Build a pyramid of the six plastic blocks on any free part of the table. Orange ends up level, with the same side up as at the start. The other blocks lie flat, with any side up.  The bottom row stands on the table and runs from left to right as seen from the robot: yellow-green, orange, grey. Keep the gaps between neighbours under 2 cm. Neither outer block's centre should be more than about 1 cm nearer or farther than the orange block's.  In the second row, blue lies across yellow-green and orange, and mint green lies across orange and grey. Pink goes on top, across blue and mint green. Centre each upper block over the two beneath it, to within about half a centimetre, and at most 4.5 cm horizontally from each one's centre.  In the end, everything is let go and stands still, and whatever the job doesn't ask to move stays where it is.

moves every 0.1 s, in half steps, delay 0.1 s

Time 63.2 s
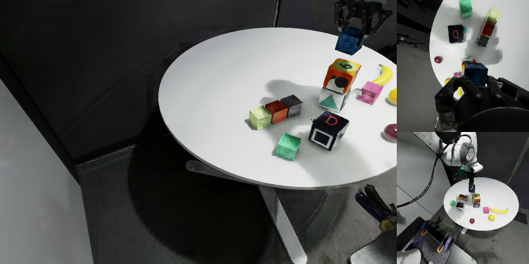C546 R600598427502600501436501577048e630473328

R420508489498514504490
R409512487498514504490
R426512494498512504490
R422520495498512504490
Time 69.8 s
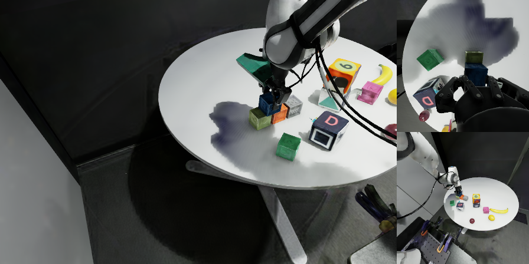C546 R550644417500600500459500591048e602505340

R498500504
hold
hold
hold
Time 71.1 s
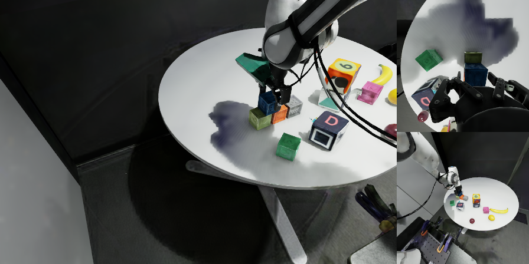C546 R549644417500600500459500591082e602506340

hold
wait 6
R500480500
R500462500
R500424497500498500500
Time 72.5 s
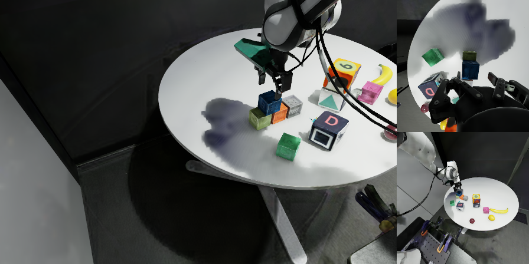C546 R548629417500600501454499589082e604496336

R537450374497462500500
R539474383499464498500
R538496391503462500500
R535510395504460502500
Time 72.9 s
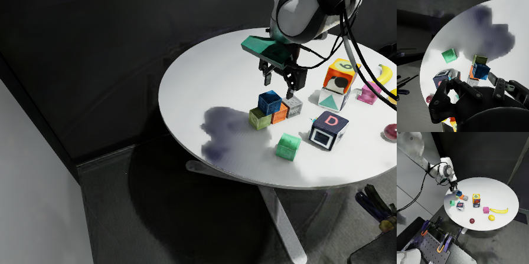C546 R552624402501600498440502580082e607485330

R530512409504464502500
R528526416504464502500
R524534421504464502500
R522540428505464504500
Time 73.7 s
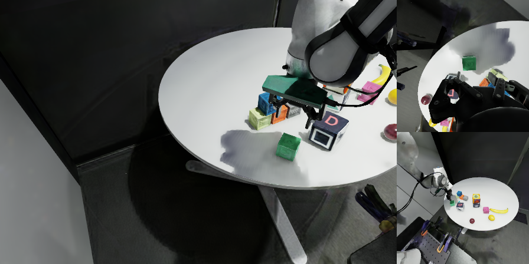C546 R558635382502600498419503559082e608482328

R498540484502484503500
R497530490502488503500
R495524494505490504500
R493522497505492504500
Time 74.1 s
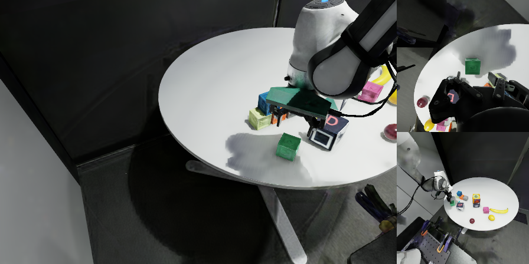C546 R559640380502600498416503555082e607485329

R493522500505492504500
R496524501505494504500
R494526502505494504500
R495524504504494502500
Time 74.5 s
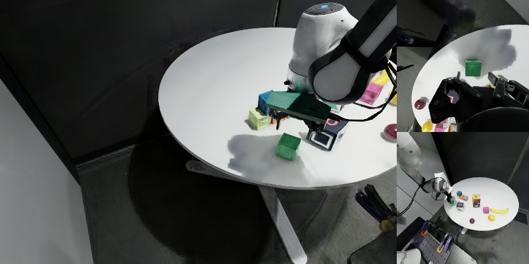C546 R559643380502600498416502554082e606486330

R494518505504494502500
R492512506504494502500
R490508507505494504500
R492506506505494504500
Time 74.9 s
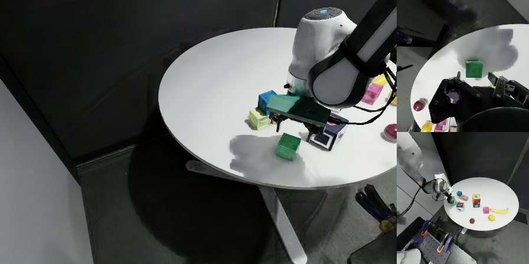C546 R559644379502600498415503553082e606487331

R492506506505496504500
R495506504
R498504501
hold
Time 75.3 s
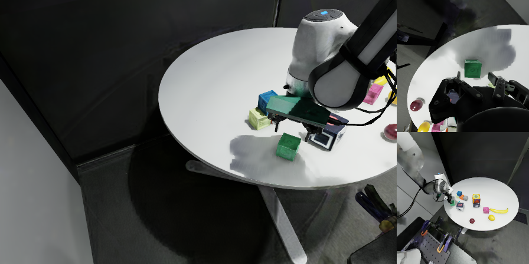C546 R558645380501600500414501551082e605488331

hold
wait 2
R500518497
R500532497
R500540497
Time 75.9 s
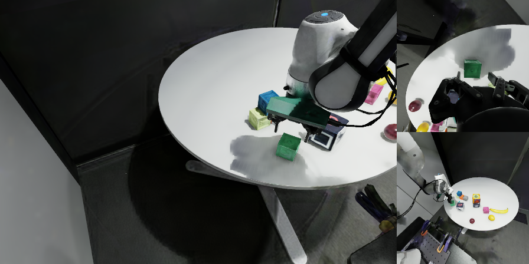C546 R558646380500600500414500551082e605489332

R500544500
R497540502
R494534505
R494528505
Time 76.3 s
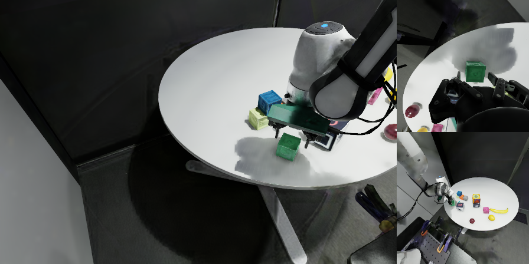C546 R559652379500600500414500551082e604492334

R492524506
R494516505
R494516505
R494518505
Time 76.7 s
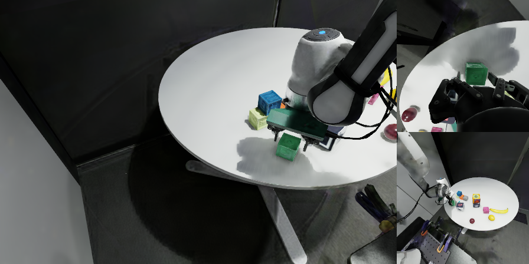C546 R558655379500600500414500551082e603495335

R496516505
R496514505
R496510505
R495506504
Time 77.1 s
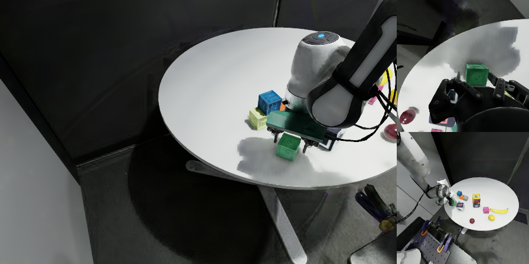C546 R559656379500600500414500551082e602496335

R495504504
R495502504
R495502504
hold
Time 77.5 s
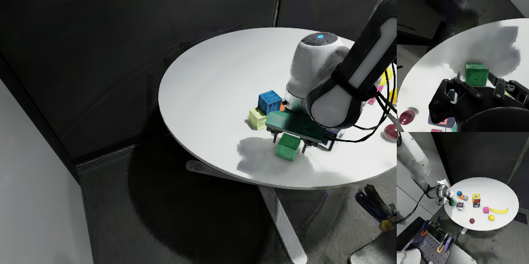C546 R558656380500600500414500552082e602497335

hold
hold
hold
hold
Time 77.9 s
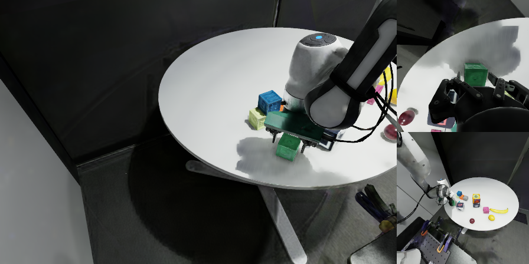C546 R558657380500600500415500552082e601497335

hold
R502498499499500498460
R502498499499500498460
R502498499499500498460
R502498499497500500460
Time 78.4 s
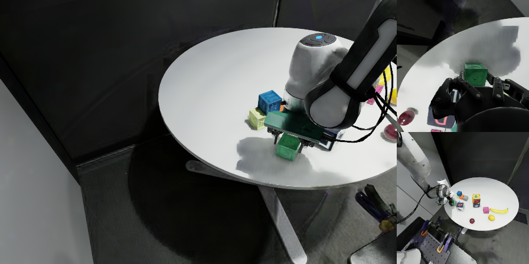C546 R558657380500600501415500552062e601497335

R502498499497500500460
R500498497498500501460
R500500497498500501460
R500500497498500501460
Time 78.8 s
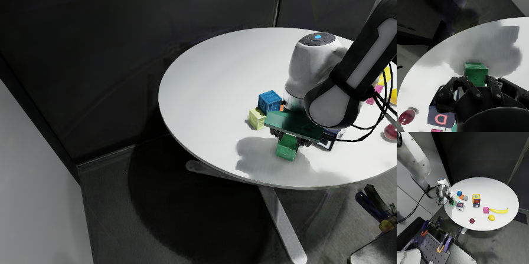C546 R558657380501600500415500552048e601497335

R500500497498500501460
hold
hold
hold
hold
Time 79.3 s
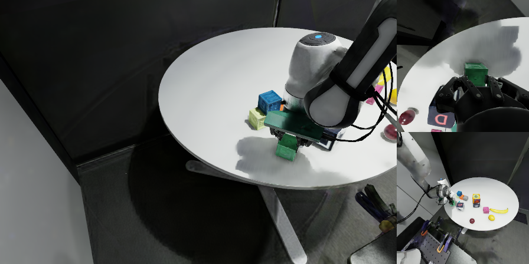C546 R558657380500600500415500552048e602497335

R500480497
R500462497
R501418502500502500490
R502378503502508499490
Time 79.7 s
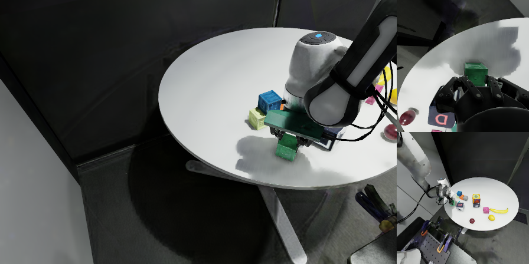C546 R557655380500600499415501553048e603494334

R507344510502516499490
R511324512500526500490
R515322521500534500490
R517328530498538501490
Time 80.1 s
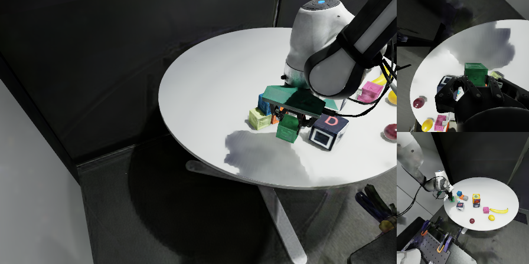C546 R557634386501600500420501560048e608483329

R518342546500542503490
R519356560500544503490
R518378583500544503490
R517394602500546503490
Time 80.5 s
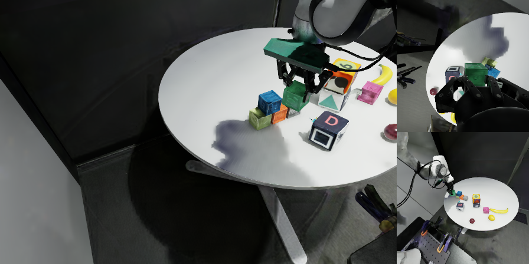C546 R561612395501600500433501574048e615474322

R512430605500540503490
R506460604500534503490
R500484599500530503490
R491502573497522502490
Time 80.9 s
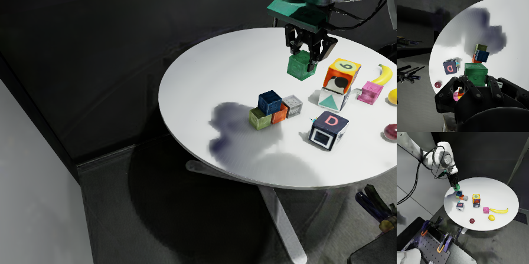C546 R566602411502600501446500584048e617474323

R487532564497520502490
R486556562498520504490
R486570567500522503490
R484586553500518503490
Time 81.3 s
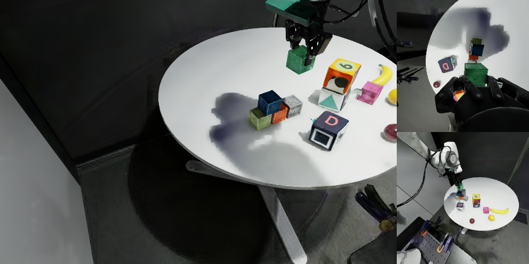C546 R567607419502600499453502588048e615480329

R479596540501514504490
R474602526502510506490
R472576520504508505490
R473570517504506505490
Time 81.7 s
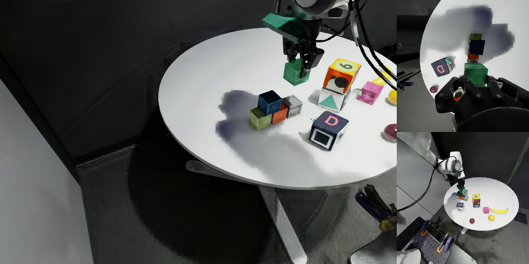C546 R567621421502600497457503590048e613488336

R473562517505506504490
R472560516506506505490
R473556514506506505490
R473548514505504504490
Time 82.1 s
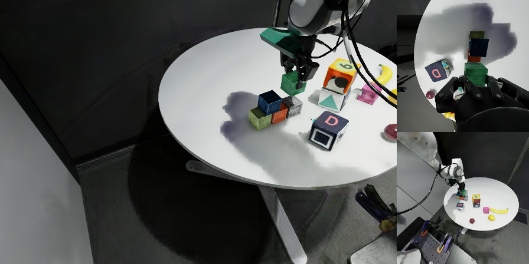C546 R567630422502600498457503590048e611494339

R474540512505504504490
R473530514505504504490
R475524513505504504490
R475522513505504504490
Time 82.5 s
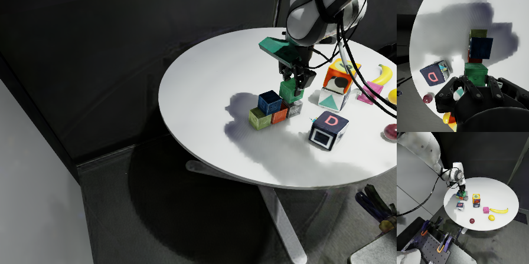C546 R567636422502600497457504590048e610498341

R475520513505504504490
R475522510506504505490
R475520510506504505490
R475516510505504504490
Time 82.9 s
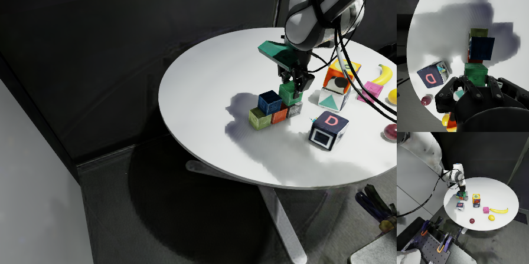C546 R566639422502600497457503590048e609500342

R477510509505504504490
R477504512505504504490
R478500511505504504490
R478500511505504504490
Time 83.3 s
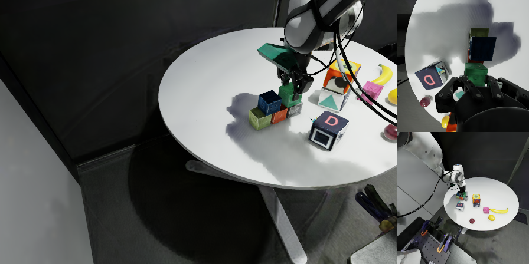C546 R566640422502600497457503590048e609501342

R477500509505504504490
R481502508504504502490
R489502505
R496502505
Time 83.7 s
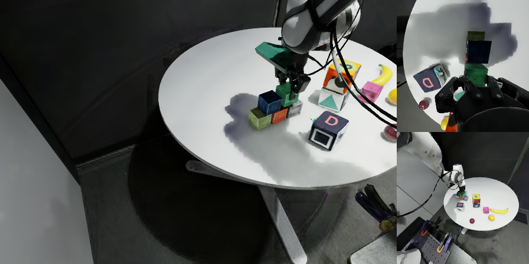C546 R563639423500600499459501591048e608501342

R502502503
R504500502
R504500502
hold
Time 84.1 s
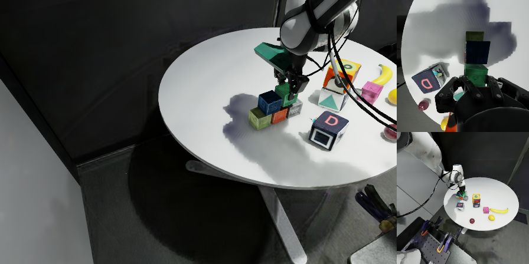C546 R563640423501600500459501591048e607501341

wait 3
R500506497
R502512499
R500516500
R501518502
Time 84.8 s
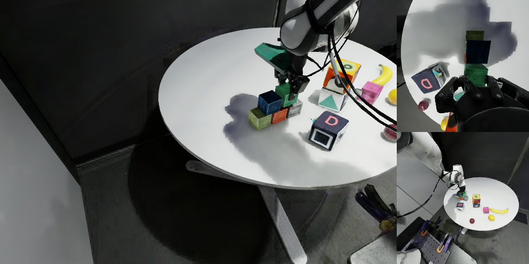C546 R564641423501600499459501591048e607502342

R500518503
R500516503
R500510503
R500506503
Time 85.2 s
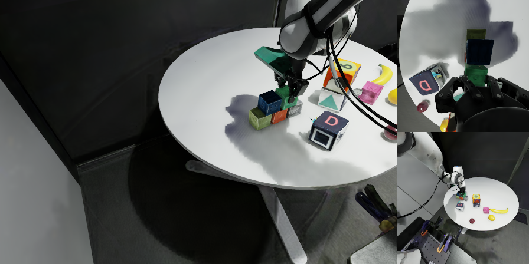C546 R564643423501600499459501591048e607503342

R500502503
hold
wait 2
R500502503501500502534
R500502503501500502534
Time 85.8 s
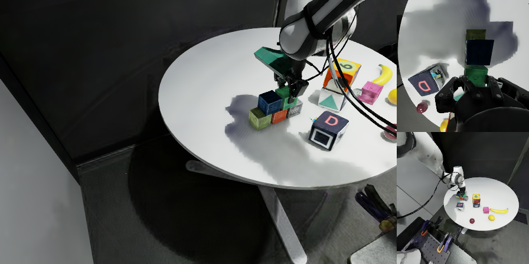C546 R564643423501600499460501591048e607504342

R501502502501498502534
R502500499500498500527
R500500497500498500518
R498498497500498500510
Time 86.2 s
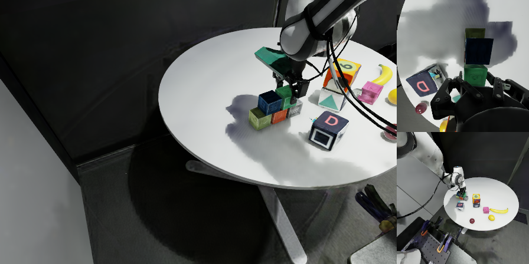C546 R564644424500600500460500592081e607504343

R498498497
R499498496
R499498496
hold
